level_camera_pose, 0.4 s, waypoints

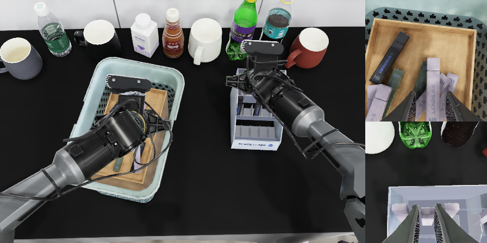R 177 719 431, 4 80 60, 100 -1 -6, 13. L -86 689 312, 1 87 50, 100 2 -6, 28. Camera 856, 1 91 41, 100 -1 0
R544680358504580560600499494013 L479672328501587550600502494028

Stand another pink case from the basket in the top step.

R544680358504580560600499494008 L479673328502586550600502493028
